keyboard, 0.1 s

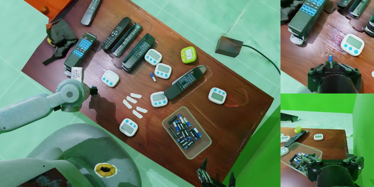R 296 866 -100, 38 58 72, 88 3 -48, 103. L -217 1000 207, 2 97 23, 100 -1 -6, 9. Camera 1012, 0 98 19, 100 0 0

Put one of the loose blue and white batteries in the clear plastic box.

L> d1 r8 x9
